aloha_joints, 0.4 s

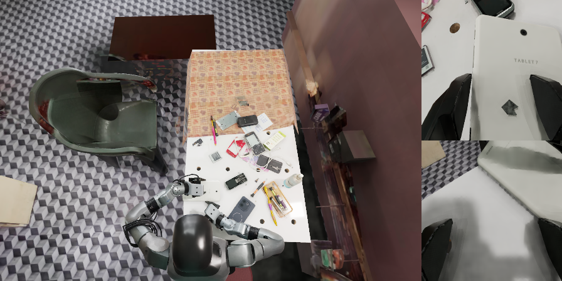R joints -22 -53 65 -29 39 7 -11, 172 -3 14, 48 74 -48, 79 -60 -13, 75. L joints -57 52 -57 -12 -24 21 -33, 275 -13 57, 18 -76 -62, -95 3 -32, 53. Camera 70 -33 1122, 39 -1 -92, -1 -100 1
[-0.994, 0.911, -0.999, -0.217, -0.424, 0.368, -0.582, 0.65, -0.388, -0.922, 1.129, -0.503, 0.674, 0.114, -0.197, 0.91]

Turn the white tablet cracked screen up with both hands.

[-0.874, 1.020, -1.046, -0.488, -0.206, 0.340, -0.351, 0.64, -0.405, -0.923, 1.110, -0.487, 0.698, 0.130, -0.202, 0.93]
